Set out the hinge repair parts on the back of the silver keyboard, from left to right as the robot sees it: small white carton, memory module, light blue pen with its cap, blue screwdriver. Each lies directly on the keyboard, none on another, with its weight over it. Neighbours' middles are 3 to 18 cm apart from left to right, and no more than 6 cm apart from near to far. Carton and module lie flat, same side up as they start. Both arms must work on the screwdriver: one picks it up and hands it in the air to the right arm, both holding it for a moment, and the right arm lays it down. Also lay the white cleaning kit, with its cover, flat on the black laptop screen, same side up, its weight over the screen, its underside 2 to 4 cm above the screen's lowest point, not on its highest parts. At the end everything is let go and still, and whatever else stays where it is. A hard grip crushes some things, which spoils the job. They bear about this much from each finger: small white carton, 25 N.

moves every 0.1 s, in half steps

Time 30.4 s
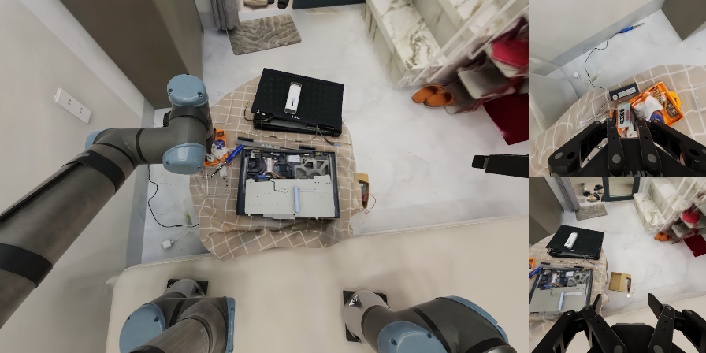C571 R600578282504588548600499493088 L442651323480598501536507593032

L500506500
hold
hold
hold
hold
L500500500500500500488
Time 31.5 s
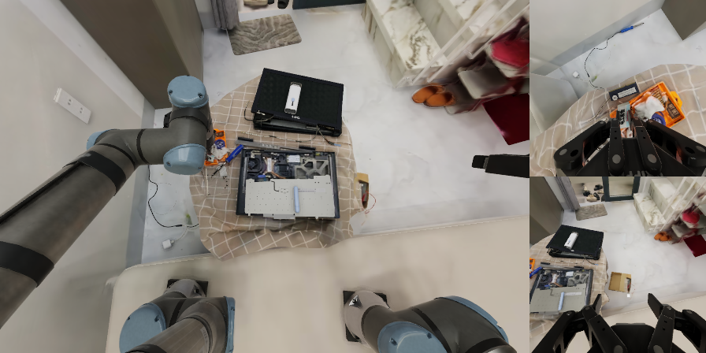C571 R600578282504588548600499493088 L442652323480598501536507593020

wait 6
L500492500
L500484500
L500466500
L498446501
L499442503
L499446503
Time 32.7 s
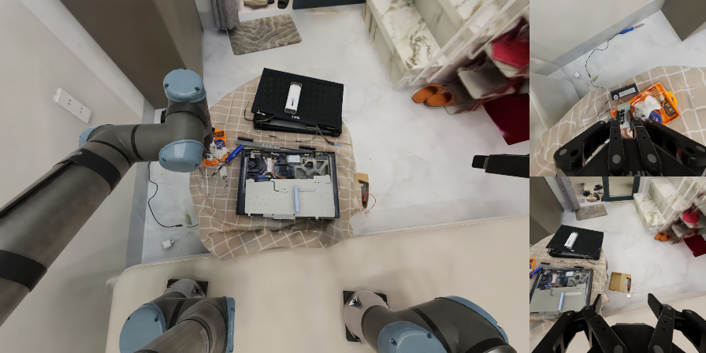C571 R600578282504588548600499493088 L442648322480598500537507593020

L501460502
L500472500
L500482500
L500488500
L501492502
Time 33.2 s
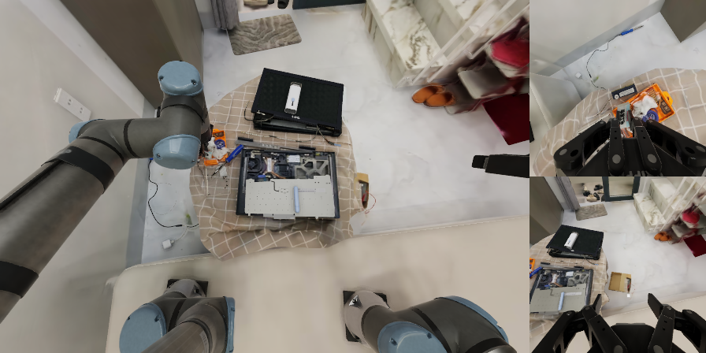C571 R600578282504588548600499493088 L442644322480598500537507593020

L499494503
L499496503
hold
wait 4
L511492491
L521484481
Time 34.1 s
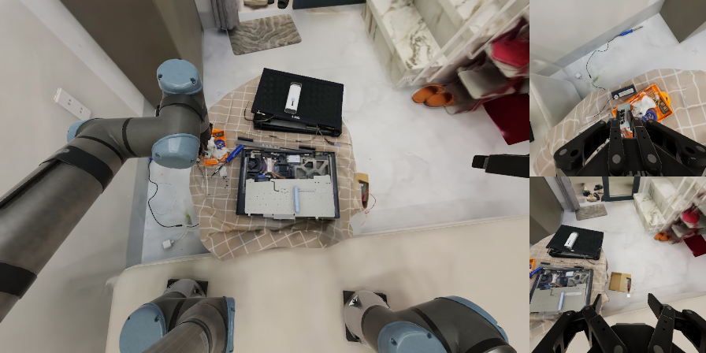C571 R600578282504588548600499493088 L442643323480598501536507593020

L554478452499514498500
L587476425497526495500
L620482399493550493500
L643486379491570489500
L657494367489588488500
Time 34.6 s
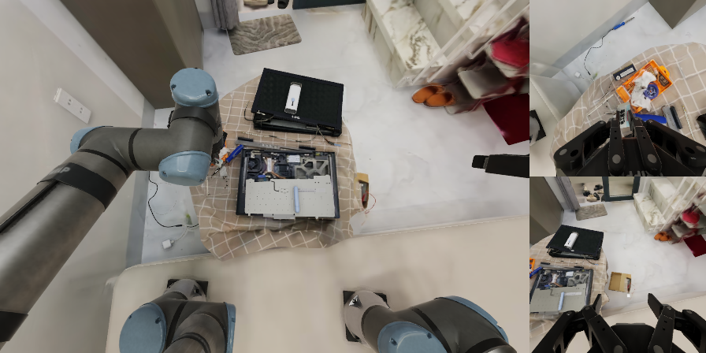C571 R600578282504588548600499493088 L456640312483599502552507585020

L664498360488600486500
L655504365488606486500
L647506371487610484500
L627512387489610483500
L612514401489612483500
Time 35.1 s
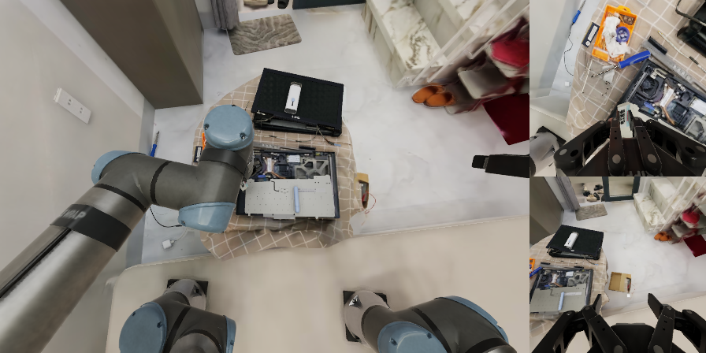C571 R600578282504588548600499493088 L479640293492600503589505545020

L592518417490600485500
L577520432491588487500
L562524445493564490500
L549526455496542493500
L535530470498526497500
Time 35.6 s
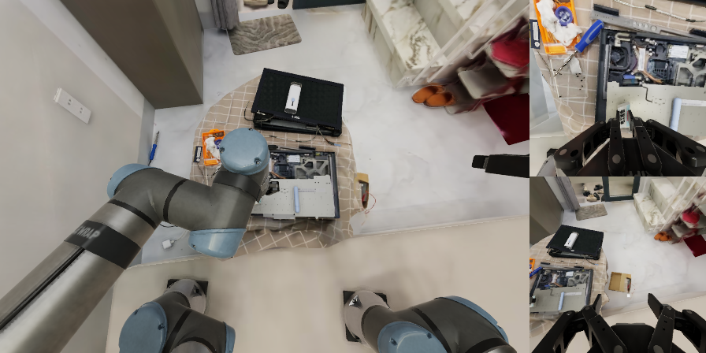C571 R600578282504588548600499493088 L490643283500600501600500505020

L523532477499514498500
L514532486498506501500
L509532492
L504524495
L502518496
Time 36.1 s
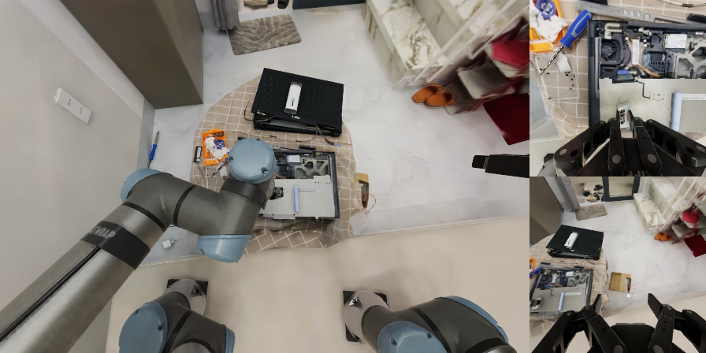C571 R600578282504588548600499493088 L492646281500600500600500501020

L501512497500500500512
L501508497500500500512
L499506498500500500512
L499504498500500500512
hold
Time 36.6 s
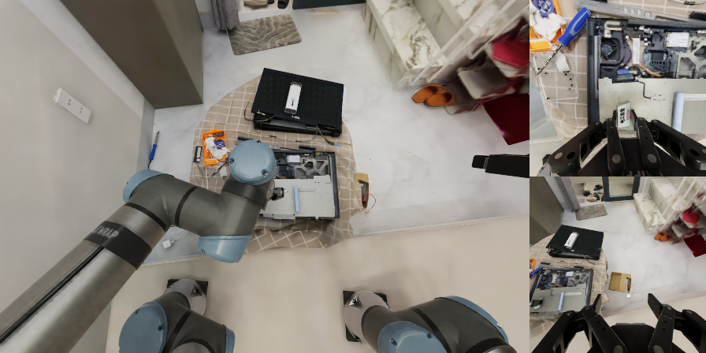C571 R600578282504588548600499493088 L492647281500600501600500501032

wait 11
L498484501
L497468502
L470454520
L442446536
L401452564
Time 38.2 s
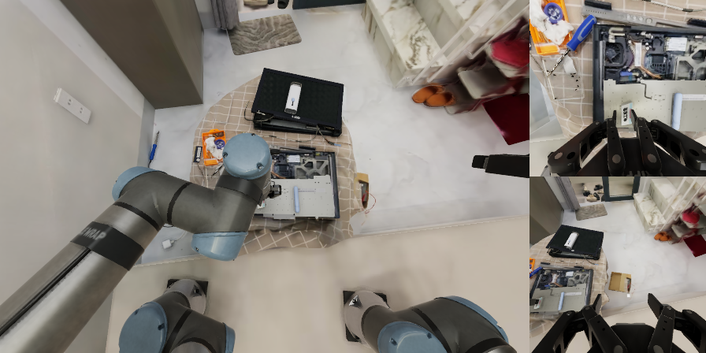C571 R600578282504588548600499493088 L489643283500600500600500501032

L365460585500502500500
L338472600
L323480610
L314490614500504500500
L311496616
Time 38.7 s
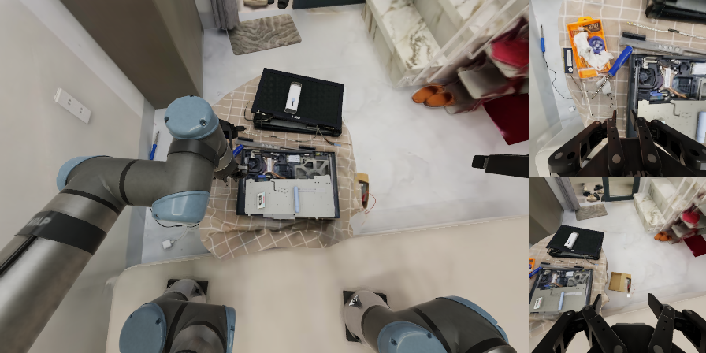C571 R600578282504588548600499493088 L469639296500600500600500500032

L309508617
L308516616
L326532606
L342548595500502500500
L383554570
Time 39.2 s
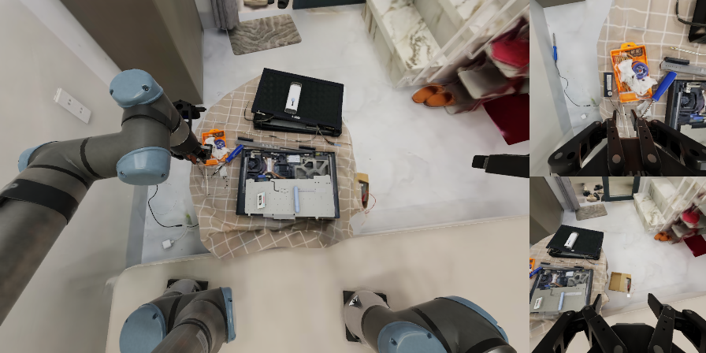C571 R600578282504588548600499493088 L439642314500600500600500499032

L420558549
L452544529
L474530515
L487520506
L494510502
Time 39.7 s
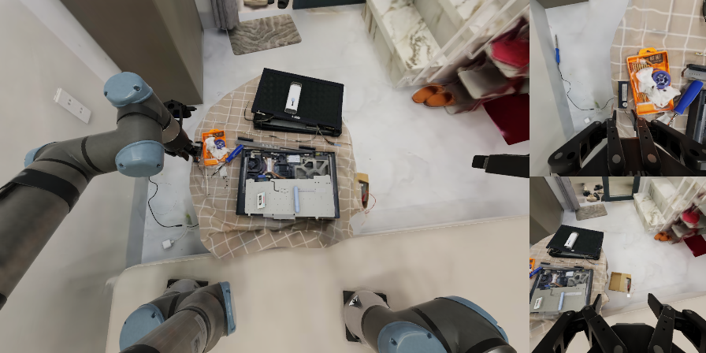C571 R600578282504588548600499493088 L431648319500600500600500498032

L498506501
L500504500
hold
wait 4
L500504507
L499510513
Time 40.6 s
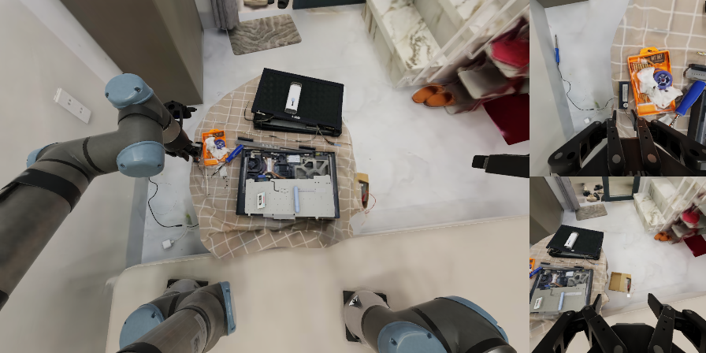C571 R600578282504588548600499493088 L431649319500600500600500498032

L499518517
L501522519
L501524516
L501526512
L501526509
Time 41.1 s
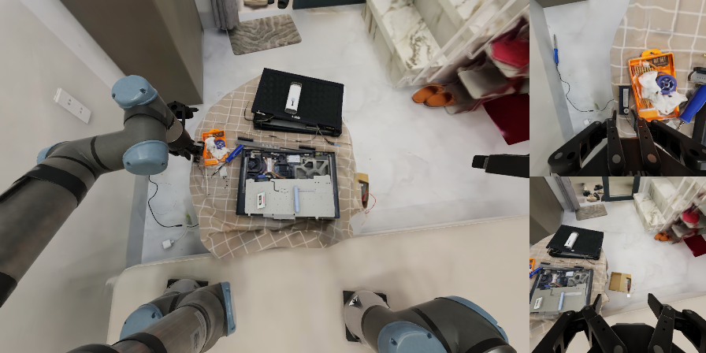C571 R600578282504588548600499493088 L431652321500600500600500498032

L501526504
L501524502
L500522500
L500516500
L500510500
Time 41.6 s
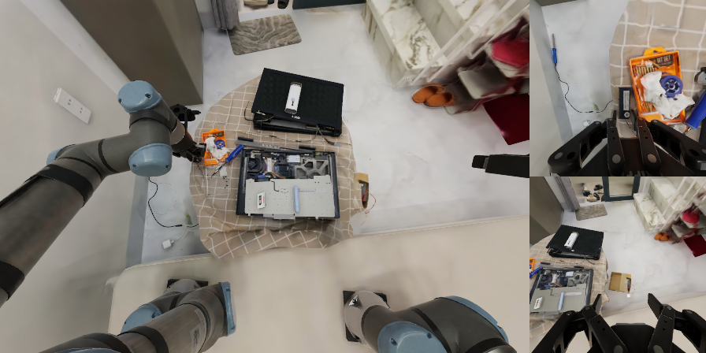C571 R600578282504588548600499493088 L431656322500600500600500498032

L500506500
hold
hold
hold
hold
hold
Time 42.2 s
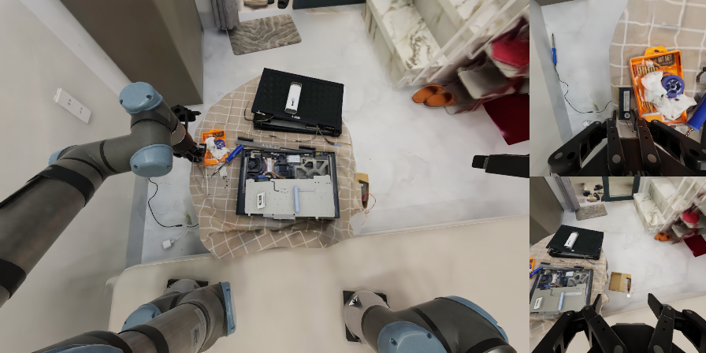C571 R600578282504588548600499493088 L431656322500600500600500498032

L500498500500502500468
L500498500500502500468
L500498500500502500468
hold
L500498500500500500478
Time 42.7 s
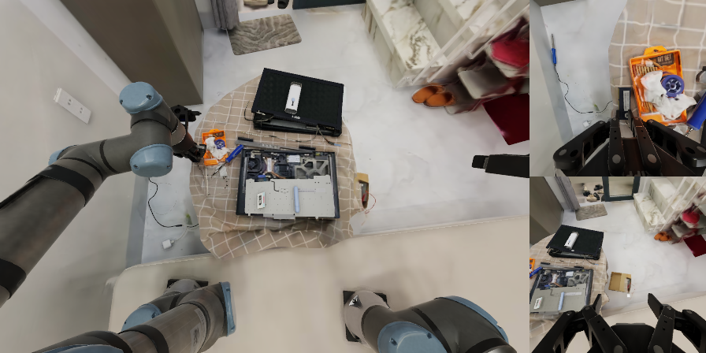C571 R600578282504588548600499493088 L431656322500600500600500497021

L500498500500500500479
L500498500500500500479
L498498501500500500479
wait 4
L500492500
L500484500
L500468500
L500452500
L500450500
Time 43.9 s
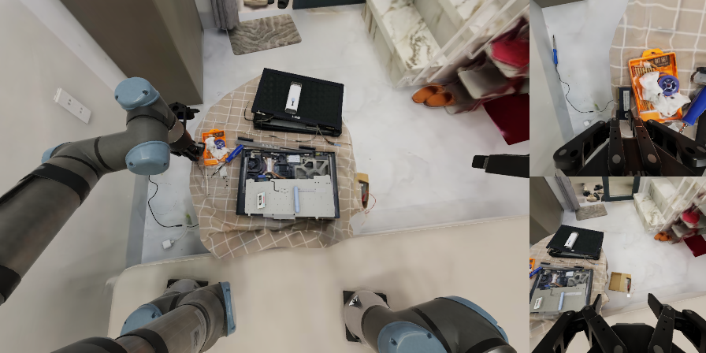C571 R600578282504588548600499493088 L431654322500600500600500497021

L502452499
L502464499
L502478499
L502488499
L500494500
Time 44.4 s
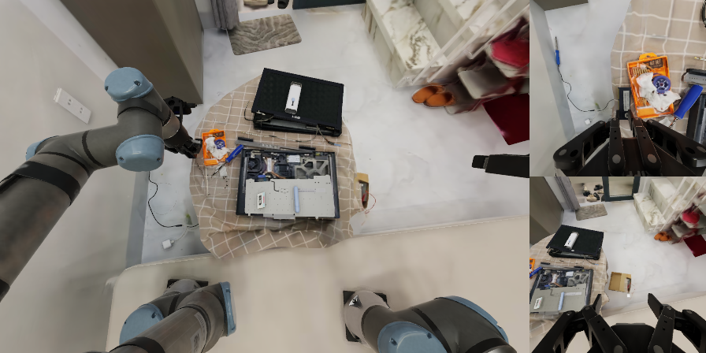C571 R600578282504588548600499493088 L431648322500600500600500497021

hold
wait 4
L507488496
L515474490
L551460468
L585452448
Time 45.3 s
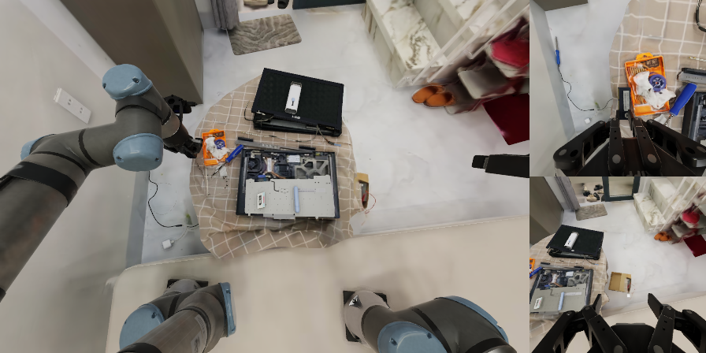C571 R600578282504588548600499493088 L433645321500600500600500497021

L622456424
L650464405500498500490
L670478391
L680488385
L685494381
